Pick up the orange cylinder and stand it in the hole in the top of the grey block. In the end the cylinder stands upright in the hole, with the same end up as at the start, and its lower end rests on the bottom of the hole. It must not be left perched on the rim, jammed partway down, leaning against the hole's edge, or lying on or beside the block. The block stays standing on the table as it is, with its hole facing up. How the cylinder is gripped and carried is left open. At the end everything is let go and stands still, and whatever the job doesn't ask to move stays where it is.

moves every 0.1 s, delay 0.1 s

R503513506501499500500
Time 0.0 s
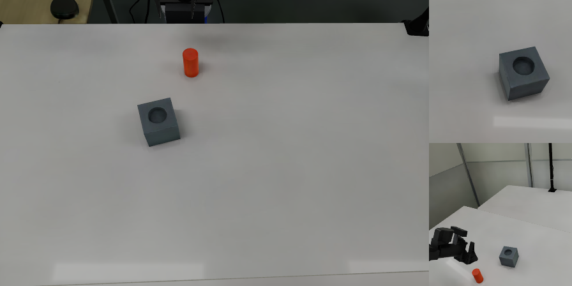C566 R481630396500565424400498497074

R506526511501498500500
R511548521504496499500
R514567529508495499500
R515569530509495499500
R514563528509495499500
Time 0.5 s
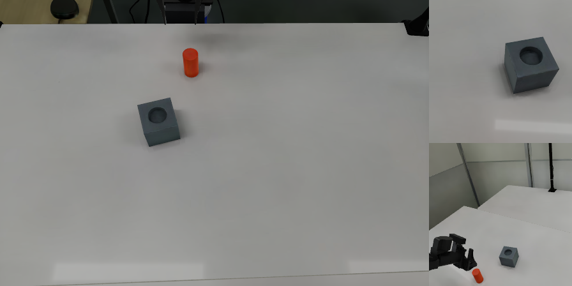C566 R484641400503564423400498494074

R512549523507496499500
R510542520506497499500
R507529515505498499500
R505521511504499499500
R503514508503500499500
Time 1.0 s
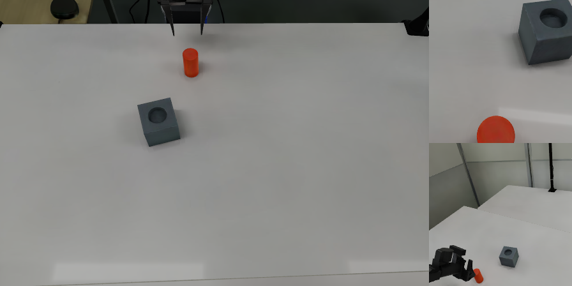C566 R487655406506568426401498490074

R503513508503500499500
R503514508504500499500
R503515508504500499500
R502512507504500499500
R501507504
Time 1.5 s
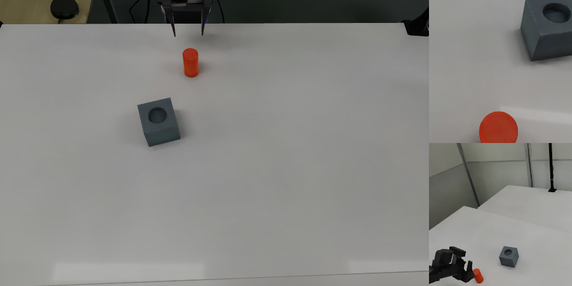C566 R487657408506568427401498490074

R501503501
R501503501
R501503501
R500503501
R500502501
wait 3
R501508493498500500500
R501515485496500500500
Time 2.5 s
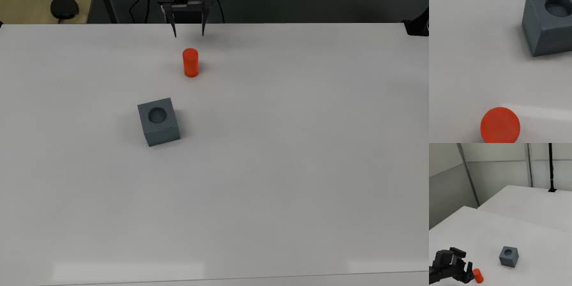C566 R488658408507569428401499490074

R501526478494500499500
R501533475493500499500
R501533481494500500500
R500529488496500500500
R498520493497501500500
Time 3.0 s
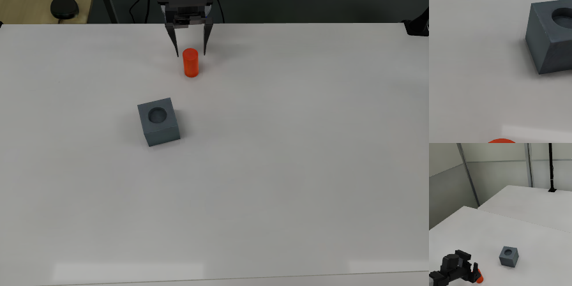C566 R489669398508559420401500489074

R498514494497501500500
R498507496
R498504498
R498500498
R498499498
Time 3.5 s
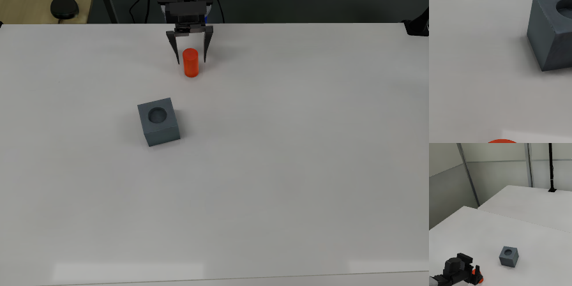C566 R489674397509557419401500489074

R498499498
R498499498
R498499498
R498500498
R498500499
R498499499
hold
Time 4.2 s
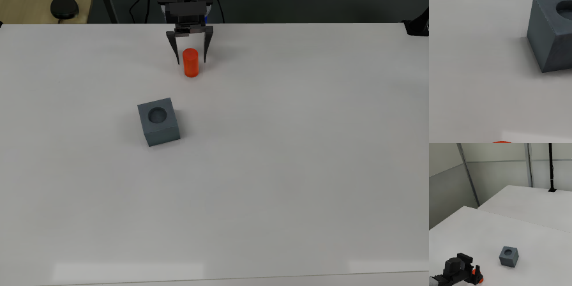C566 R489674397509557418401500489074

hold
R500499499499500500460
R500499499499500500460
R500500500500500500471
R500501501501500500488
R500501501501500500489
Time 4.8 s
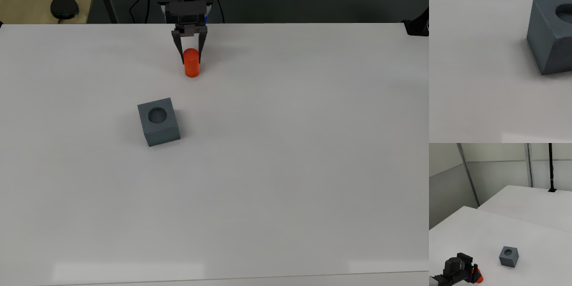C566 R489673396509556418401500489043

R500501501501500500489
R498492494
R497484486500501500490
R493469474500503500490
R490455463497504500490
R487441453494505500490
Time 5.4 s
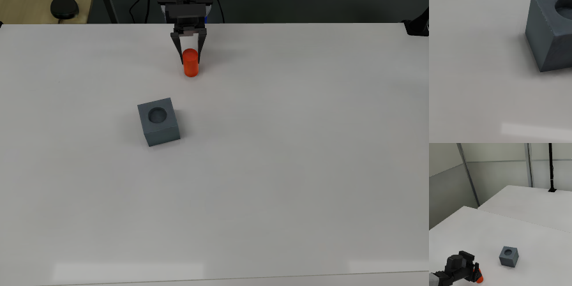C566 R488671394507561421400500491043

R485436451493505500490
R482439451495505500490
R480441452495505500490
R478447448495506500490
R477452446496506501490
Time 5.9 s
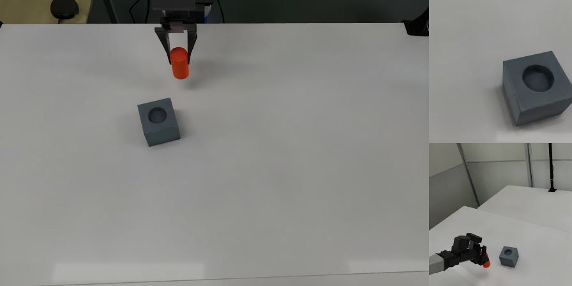C566 R482651376501560420400500498040

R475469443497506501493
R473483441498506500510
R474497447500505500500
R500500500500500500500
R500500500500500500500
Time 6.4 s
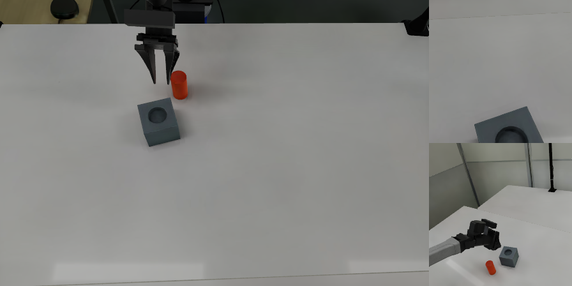C566 R474645356496560420400500505030

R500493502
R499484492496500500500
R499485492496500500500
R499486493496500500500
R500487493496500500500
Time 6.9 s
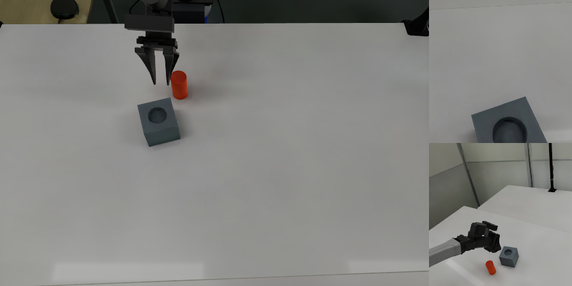C566 R474647358495562422400500506030

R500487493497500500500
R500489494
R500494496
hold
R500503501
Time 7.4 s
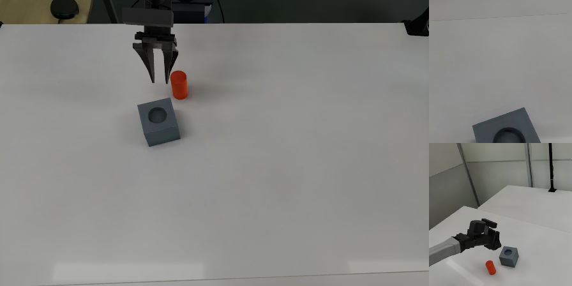C566 R473643356495559420400500506030

R500503500
R503513510500499500540
R506522518500499500540
R511538535500498500530
R515540546499497501508
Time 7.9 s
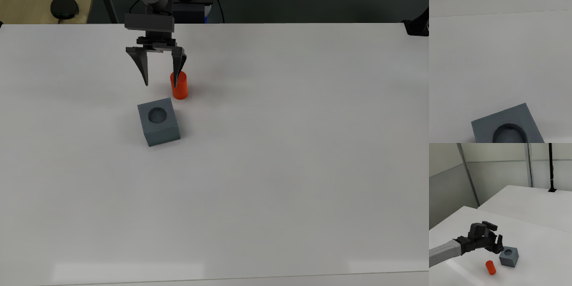C566 R474649358495560420400500506070

R518533548497496501500
R518528545497495501500
R514524536497496500500
R511522529498497500500
R508521518498497501500
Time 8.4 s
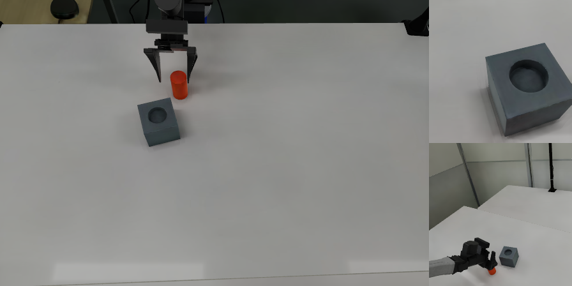C566 R479667374499559419400500501074

R506520510
R505517505
R504521505
R504521508503499501500
R503517509503499501500
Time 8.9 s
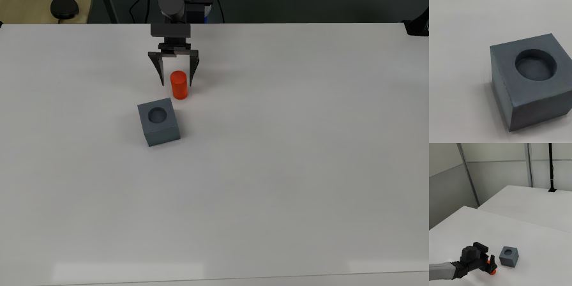C566 R480671374499555417400500501074

R503510508
R503508507
R503509508
R503509508
R502507507
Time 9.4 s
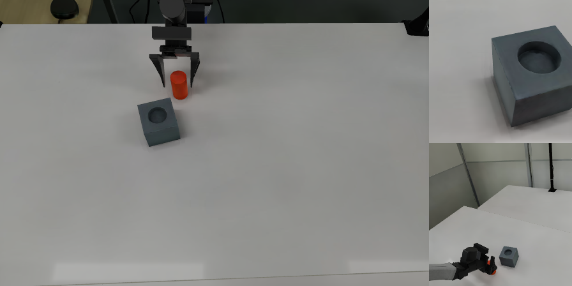C566 R481673375500556417400500500074

R501503504
hold
hold
R499498500
R499498500
R499498499
R499498499
R500498499
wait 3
R500498499500500500460
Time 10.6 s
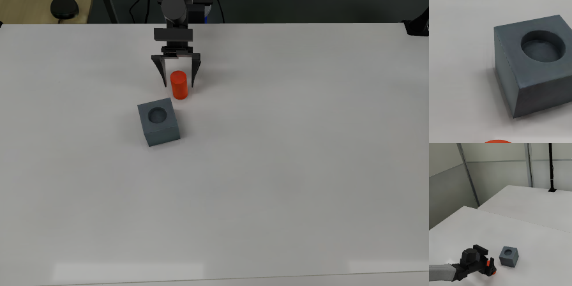C566 R481675376500557418400499500074

R500498500500500500460
R500498499500500500471
R500498499500500500488
R500498499500500500488
R500498499500500500488
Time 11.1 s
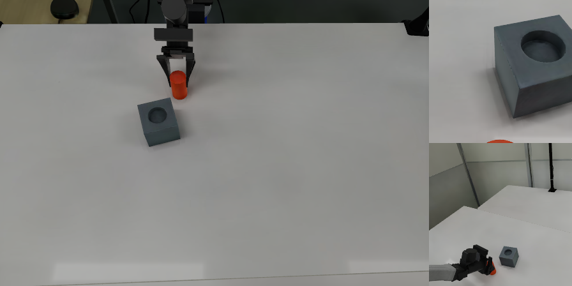C566 R481675376500557418400499500042

R500488498
R500477496
R500460492
R500442485495500499490
R498427478492500499490
R497421475491501500490
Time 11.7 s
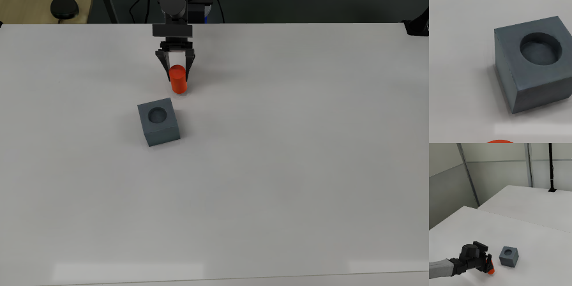C566 R481665376500563422400499500042

R491429468493502500490
R486438462494503500490
R480461451496504500490
R474489445500506499490
R472515451504506499490
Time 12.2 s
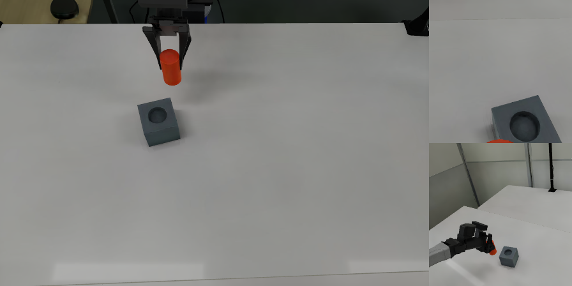C566 R479641362498556417400499502042

R474524457505505499490
R480522467504504499490
R484517473502503499490
R488515482502502499490
R490516487503502499490
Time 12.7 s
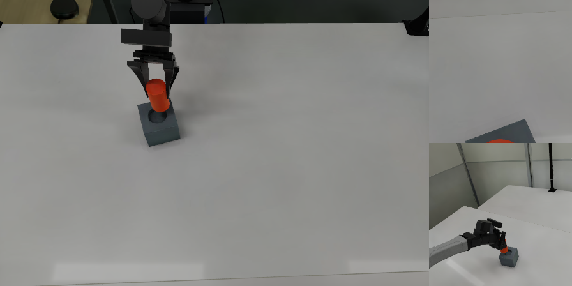C566 R472648348494561421400499506042

R491513491
R492508493
R492505494
R492503494
R492503494
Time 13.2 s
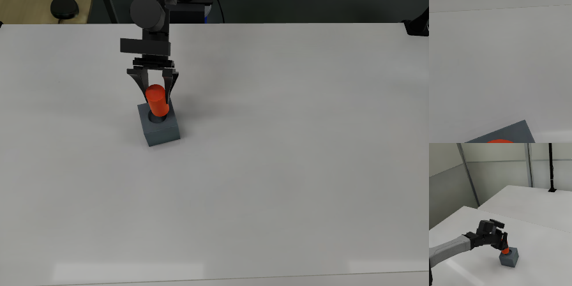C566 R472651347494563423400499507042

R492504494
R494504496
R498504498
R500502498
R501499498
